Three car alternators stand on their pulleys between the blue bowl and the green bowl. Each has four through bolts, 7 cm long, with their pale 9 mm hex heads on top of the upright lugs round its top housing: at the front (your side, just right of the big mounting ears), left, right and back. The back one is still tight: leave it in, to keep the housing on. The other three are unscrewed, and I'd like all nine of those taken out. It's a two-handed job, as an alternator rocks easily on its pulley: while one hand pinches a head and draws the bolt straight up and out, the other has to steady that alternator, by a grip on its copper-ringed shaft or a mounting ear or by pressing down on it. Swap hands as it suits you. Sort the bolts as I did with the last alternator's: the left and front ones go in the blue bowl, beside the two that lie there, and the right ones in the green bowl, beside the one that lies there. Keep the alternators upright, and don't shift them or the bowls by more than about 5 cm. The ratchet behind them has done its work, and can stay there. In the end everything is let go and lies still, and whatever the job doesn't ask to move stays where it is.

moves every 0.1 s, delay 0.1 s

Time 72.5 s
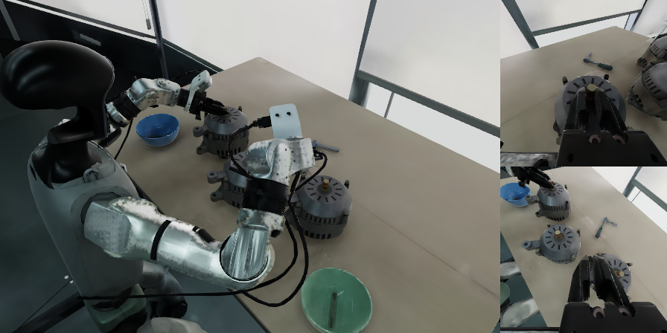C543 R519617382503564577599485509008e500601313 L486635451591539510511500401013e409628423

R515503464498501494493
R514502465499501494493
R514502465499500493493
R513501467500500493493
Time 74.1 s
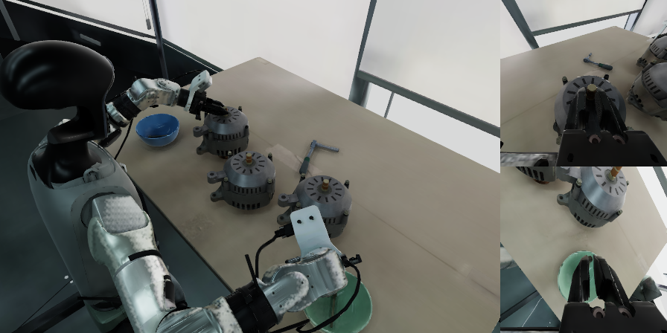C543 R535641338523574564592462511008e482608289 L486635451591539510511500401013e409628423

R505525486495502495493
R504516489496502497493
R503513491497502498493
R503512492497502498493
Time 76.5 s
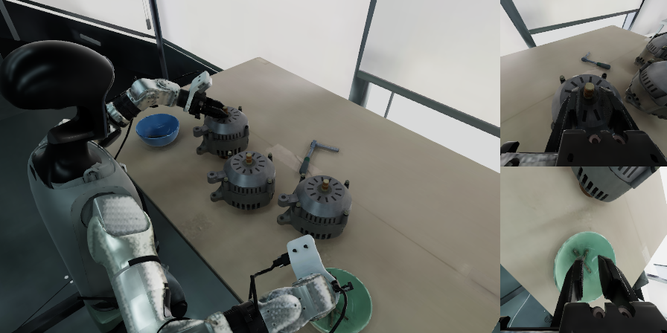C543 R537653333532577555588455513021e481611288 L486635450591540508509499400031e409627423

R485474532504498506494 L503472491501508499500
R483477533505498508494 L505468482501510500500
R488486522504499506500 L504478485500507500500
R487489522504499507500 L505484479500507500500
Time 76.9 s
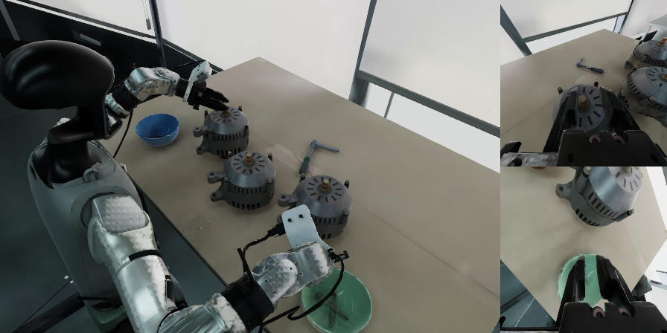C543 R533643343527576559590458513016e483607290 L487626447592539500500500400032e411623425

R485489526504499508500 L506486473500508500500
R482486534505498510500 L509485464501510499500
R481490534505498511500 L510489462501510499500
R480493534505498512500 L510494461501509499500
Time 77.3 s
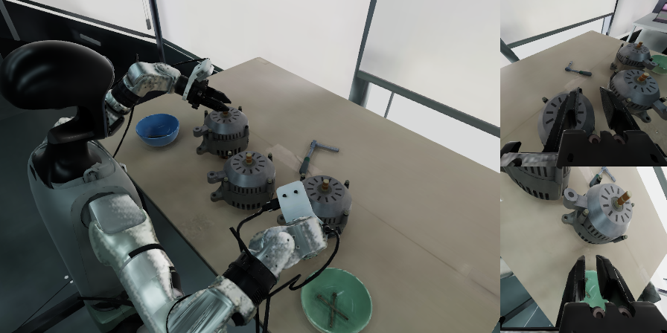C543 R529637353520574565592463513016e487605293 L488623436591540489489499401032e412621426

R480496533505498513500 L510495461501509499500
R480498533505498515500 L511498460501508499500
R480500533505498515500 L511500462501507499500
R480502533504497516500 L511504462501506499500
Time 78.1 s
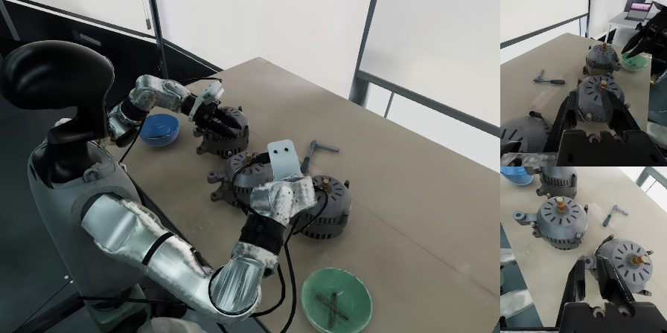C543 R518632377498566575598486515016e497609306 L494624411588539473471499404032e421627422

R488500525505498508500 L508509479
R492501516503499506500 L506507488
R494504511502499505500 L505507491501500500500
R495504510502498504500 L505509494
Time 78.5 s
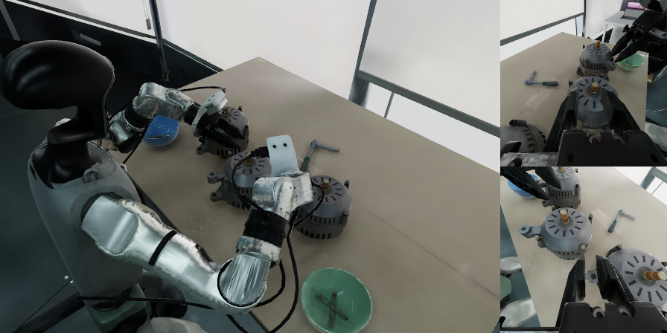C543 R516633383492562578599493516016e498611310 L496627405587539470468499405032e423630420

R494503512503498504500 L506509494
R495502511503498503500 L506507496501500499500
R496502510503498503500 L505506496
R496502509503498502500 L505506496
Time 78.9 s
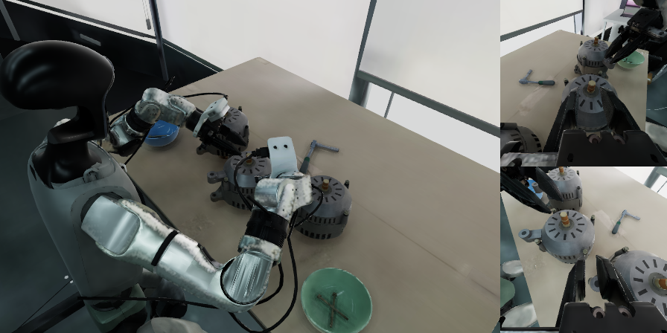C543 R514635385488560579599498516016e499614312 L497630403586540469467499406032e423632419

R496501509502498502500 L505506496
R496501508502498502500 L505505497
R496501506 L504502499
R497499505 L503500500
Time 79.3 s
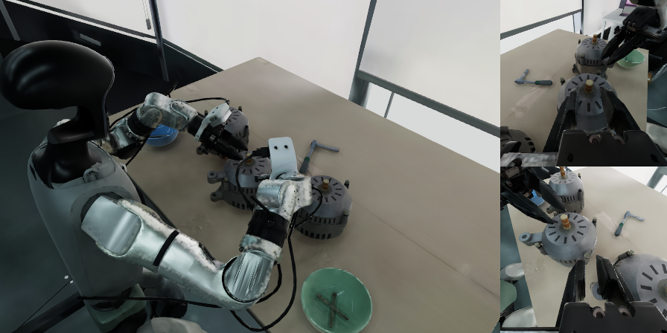C543 R514636387486558580599501517016e499615313 L498632401586540469466498406032e423633418

R497498504 L503500501
R497498504 L503500501
R497497503 L503499501
R497498503 L502500501
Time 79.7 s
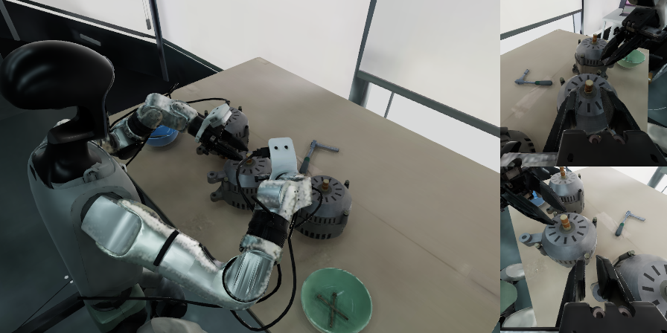C543 R513636388485558580599501517016e499615314 L498632401586539469466499406032e423633418

R498498503
R498498502
hold
hold
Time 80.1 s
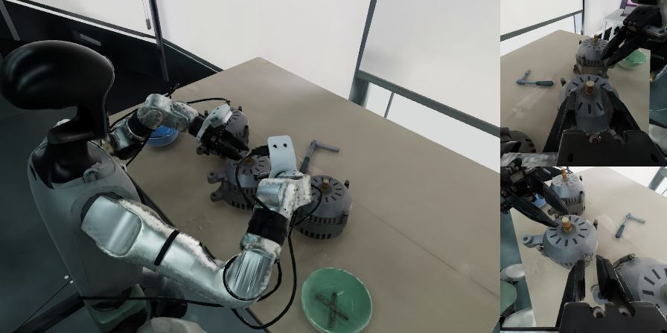C543 R513635388485557581598501518016e499615314 L499632401587539470467500406032e423633418

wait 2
R500504502 L504502498
R499507504 L507504497
R499509504 L508505497
R501509503 L508503498
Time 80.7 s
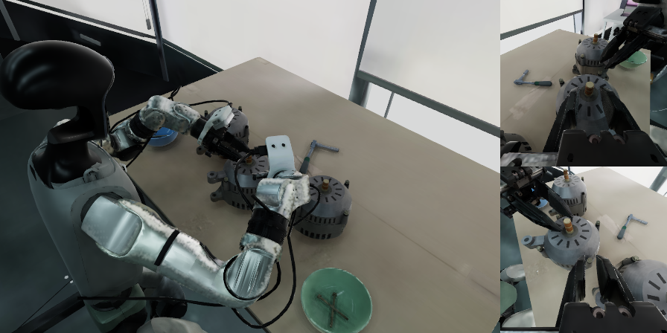C543 R512636389484557581598501519016e499616315 L500633400587539469467499406032e424634417

R501509502 L506502498500501499490
R501510501 L504502499501501499490
R501511500 L503502500501501499494
R501507500 L502502500
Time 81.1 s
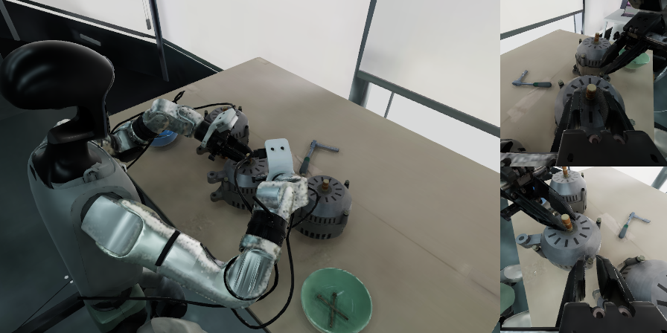C543 R512639390484557581598501519016e499617315 L502635400587539470467499406023e425634417

R501504500
R501502500
R501502500
R501502500
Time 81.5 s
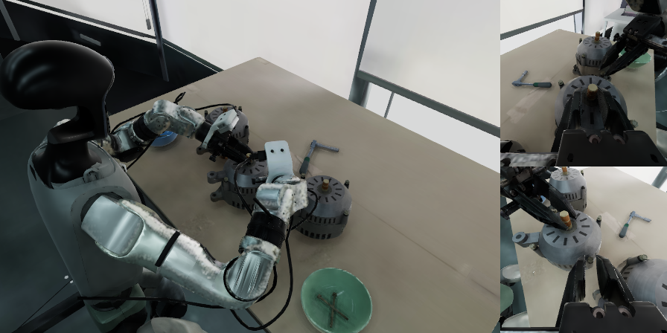C543 R512640390484557581598501519016e499618315 L502635400587539470467500406023e425634417

R501502500
hold
hold
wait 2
R500500500500500500484 L500500500500500500478
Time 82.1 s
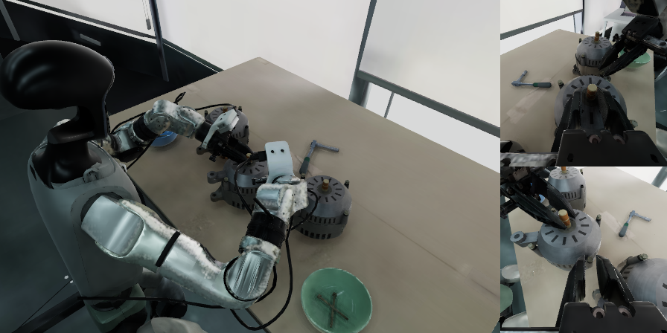C543 R512640390484557581598501518016e499618315 L502635400587539470467500406023e425634417

R500500500500500500484 L499500500500500500478
R500500500500500500493 L500500500500500500488
R500500500500500500493 L500500500500500500488
R500500500500500500493 L500500500500500500488
hold
R500492500
R500484500
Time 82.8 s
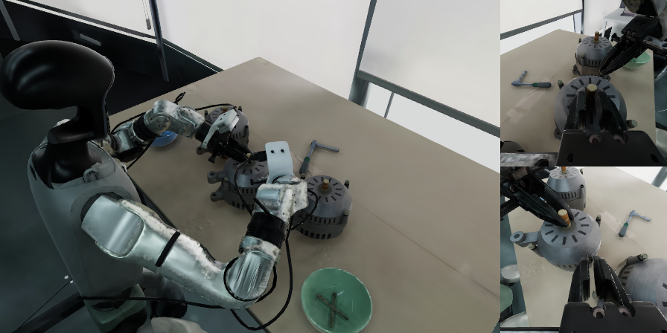C543 R512640390484557581598501518008e499618315 L502635400587539469467500406013e425634417

R500471500
R500462499
R500459499
R499460499
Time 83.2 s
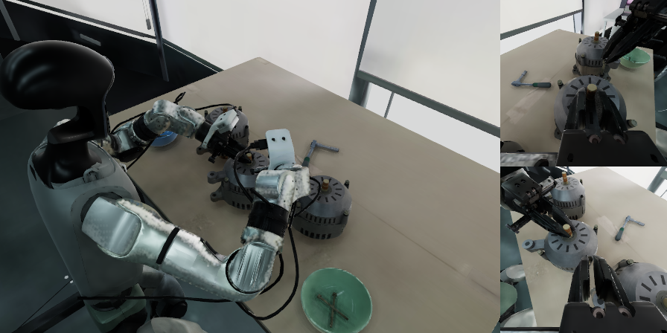C543 R513631390485558580598500518008e500613316 L502635400587539469467500406013e425634417

R498470492500501499493
R496480484500501498493
R494490473499502495493
R492495467500502493493
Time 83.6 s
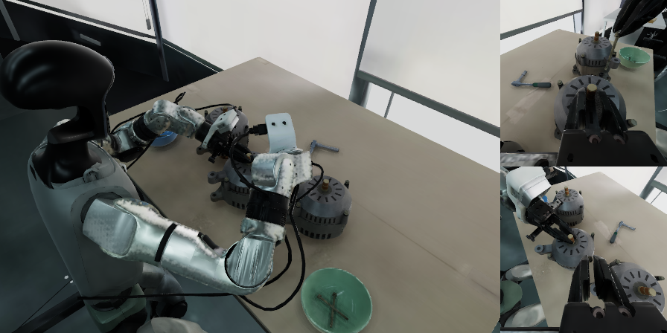C543 R513622387488559580599497516008e500608314 L502635400587539469467500406013e425634417

R494498464500502491493
R495496465502501490493
R498495467503500489493
R501494467503500489493
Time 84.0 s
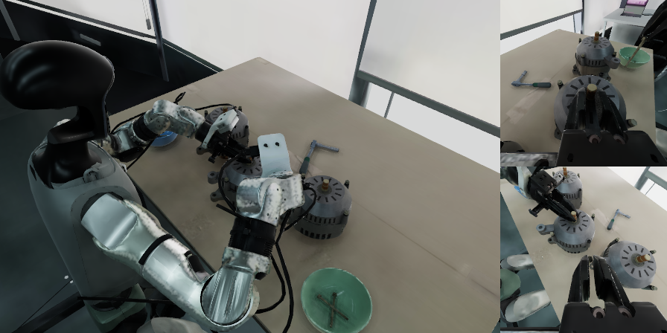C543 R512626372497563578599490512008e494607301 L502635400587539469467500406013e425634417

R506493469503500487493
R511494468503502485493
R514499467502503486493
R516502466501503486493
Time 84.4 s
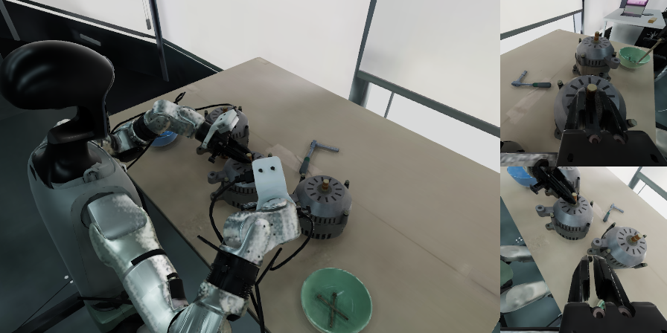C543 R513628360504562579598481510008e485611292 L502635400587539469467500406013e425634417

R518506466499503487493
R519509467498502487493
R521512468498503488493
R521515468498503489493
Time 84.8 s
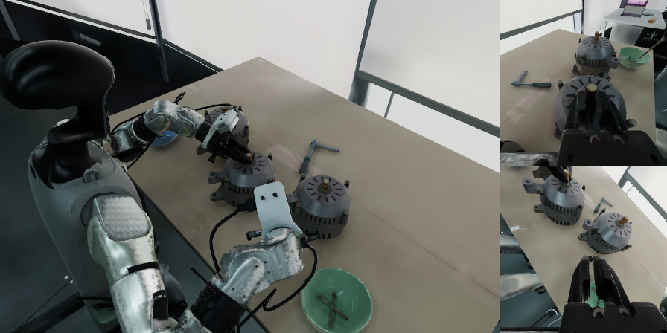C543 R518631349515560578595468506008e477617287 L502635400587539469467500406013e425634417

R522518470498503490493
R522520471497503490493
R522524474497502491493
R521527475497502491493
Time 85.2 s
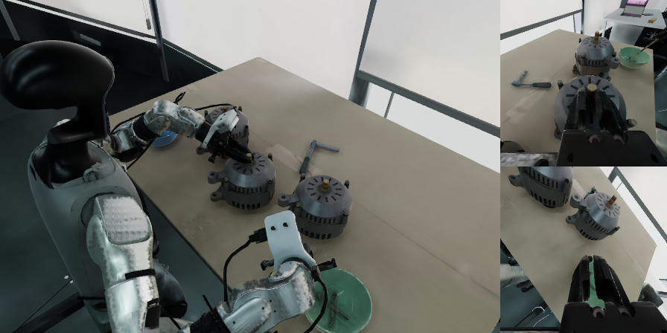C543 R526637339526558577590456502008e473621286 L502635400587539469467500406013e425634417

R513519484498501495493
R511519487498501495493
R510519490498501495493
R511521489498502495493
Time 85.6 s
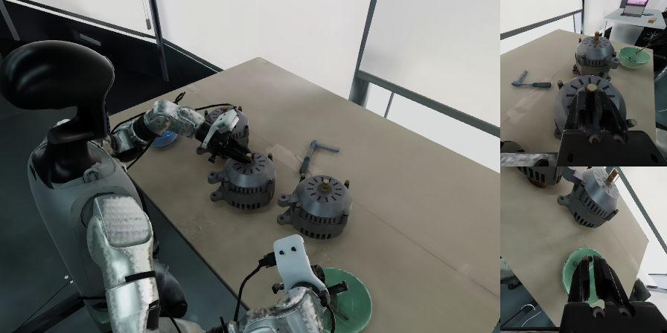C543 R532643333533557575586449501008e472624287 L502635400587539469467500406013e425634417

R506514493498501497493
R504513495498501498493
R502512497499501498493
R502513497499501498493
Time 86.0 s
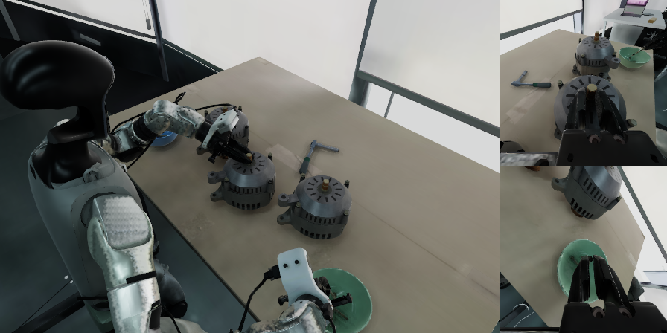C543 R535648331537556574584445500008e472627289 L502635400587539469467500406013e425634417

R501511498499500498493
R501510498499500498493
R501510498
R501509499500500498493
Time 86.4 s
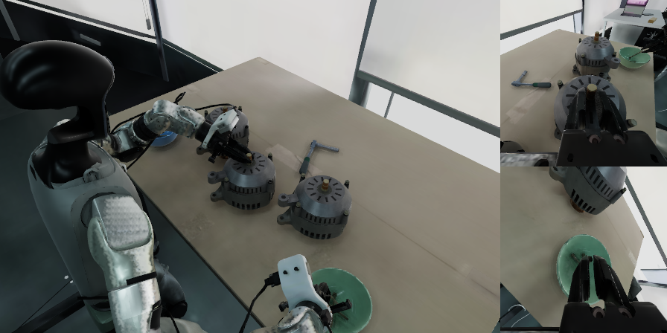C543 R536652330539556573582443500008e472628290 L502635400587539469467500406013e425634417

R500508499
R499506499499500499515
R499503499499500500515
R499501500499500500511
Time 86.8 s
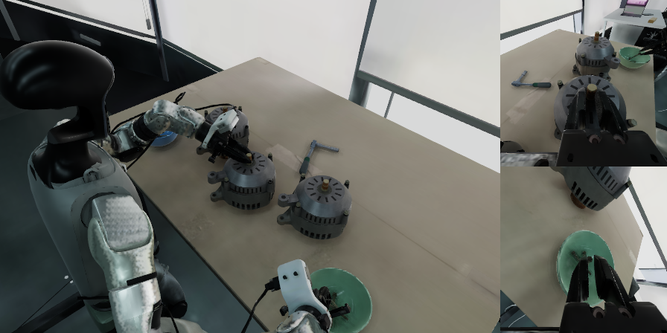C543 R536655330541556572581441500015e472629290 L502635400587539469467500406013e425634417

hold
hold
R498501500
hold
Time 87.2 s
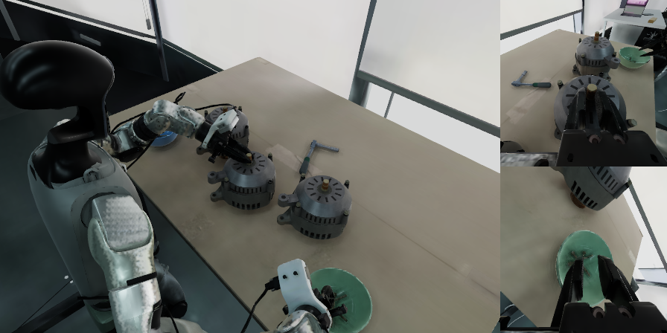C543 R536655330541556572581441500021e472629290 L502635400587539469467500406013e425634417

hold
hold
R500494501502501502500 L500500500500500500520
R501488502503502504500 L500500500500500500520
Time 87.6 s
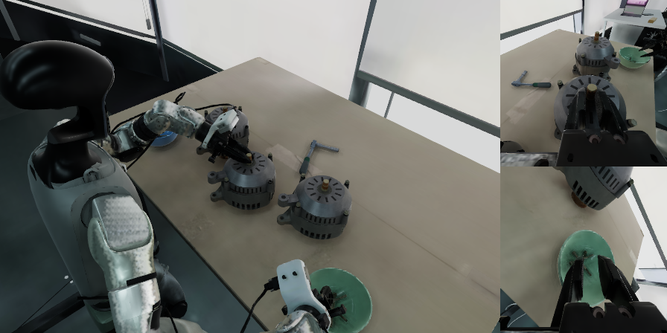C543 R536655330541556572581442500021e472629290 L502635400587539469467500406014e425634417

R503478507505503507500 L502493499500499500516
R506472511506504509500 L504486497
R509470519508505512495 L512479492500498500500
R511470524509506513495 L519478487499497500500
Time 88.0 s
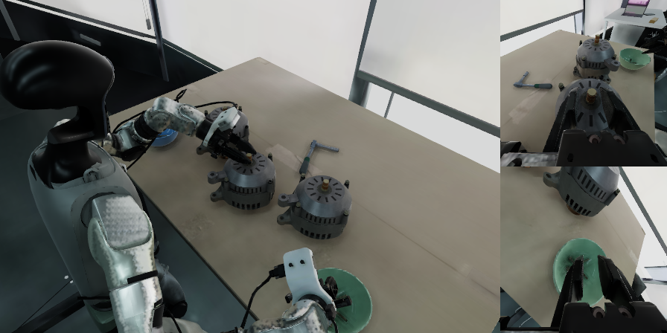C543 R537648332538556573586449495020e474627290 L503632399587539471468501405032e428633416

R511475525508506514500 L526483484499495501500
R509481524507506514500 L528489485500494502500
R509485524507505514500 L530494485500493502500
R510486524507505513500 L531497486501492501500
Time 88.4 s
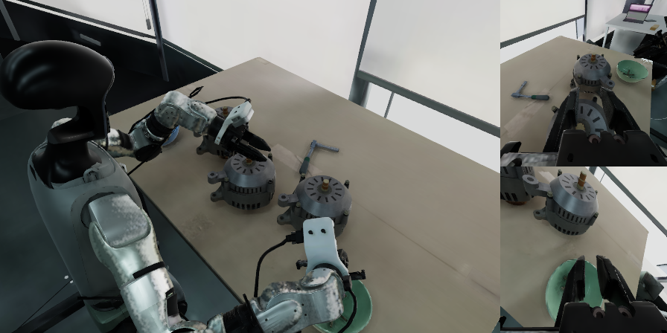C543 R541639341535554576591462485017e482623293 L512625393589538473471499404032e439629411

R512488524506505513500 L532500484501491501500
R512490524505506513500 L533500484502491501500
R512493525505506513500 L533502484502490501500
R512495525505506513500 L533505485502490500500
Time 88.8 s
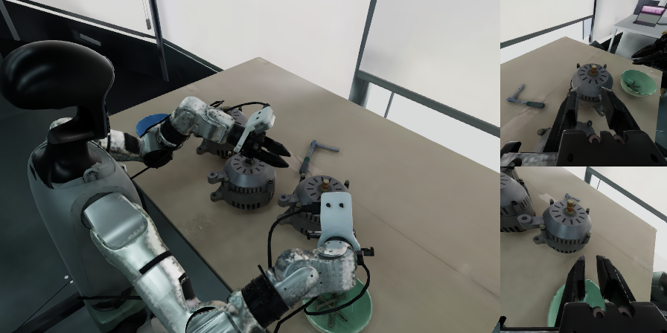C543 R545633351532552579594476477017e489620299 L523624386590539482481498402032e448626403

R508499515503504509500 L522505492502493500500
R507503514503503508500 L520505493502494499500
R507503515504503507500 L519505492502494499500
R508500519505503507500 L520505488502494499500
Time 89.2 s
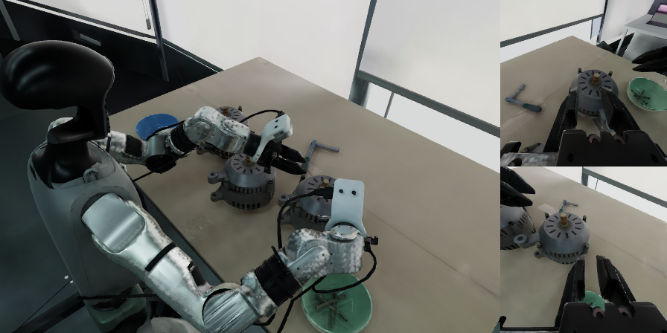C543 R548633357530552580595488472017e494618305 L532627383591540491491498400032e452624396

R506501511502502505500 L513502493503496499500
R505503508501502504500 L510503496502496499500
R504504506501502503500 L509504496502497499500
R504503507502502503500 L509505495502497499500
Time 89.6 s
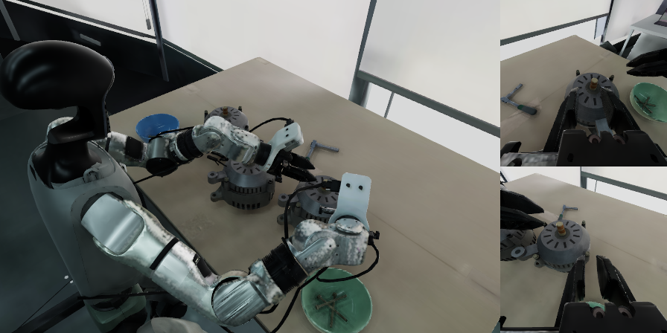C543 R550634361529552581595495469017e496618309 L536629381592540496496498400032e454622391

R503502507502501502500 L508503496502498499500
R503501507502501501500 L507502496502498498500
R503501507502501501500 L507501495502498498500
R504501507 L507501495502498498500
